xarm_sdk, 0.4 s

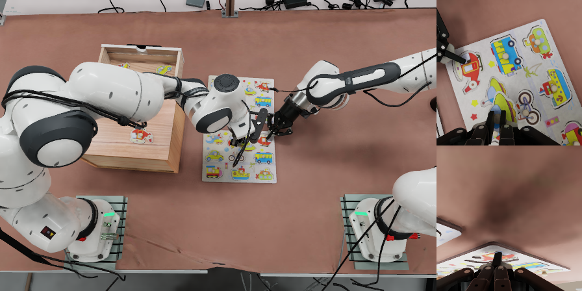R 323 -153 17, -54 54 -64, -71 -70 1, 0. L 289 -36 84, -12 -19 -97, -93 38 4, 12. Camera -52 39 1041, 31 2 -95, 0 -100 -2
right.set_servo_cartesian([322.8, -152.7, 17.2, 179.5, 49.9, -45.8])
right.set_gripper_position(0)
left.set_servo_cartesian([288.8, -35.9, 84.0, 177.4, -12.7, -111.6])
left.set_gripper_position(115)

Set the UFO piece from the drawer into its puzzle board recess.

right.set_servo_cartesian([327.6, -144.7, -1.1, 179.8, 50.1, -45.9])
left.set_servo_cartesian([288.5, -63.8, 43.9, 179.8, -12.8, -106.9])
left.set_gripper_position(3)
